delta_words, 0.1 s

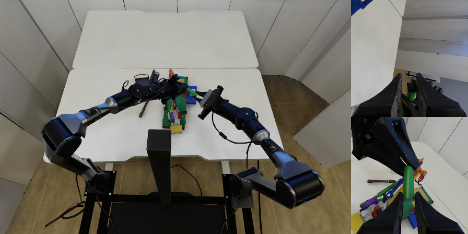R 102 666 481, -66 34 67, 55 -38 74, 13. L 47 653 510, 81 38 45, 35 -92 17, 17. Camera 968, 2 87 50, 100 -2 0

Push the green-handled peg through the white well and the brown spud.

R right 4 down 3 away 2 cw 1 close 12 L left 13 up 8 near 4 tipaway 1 open 1
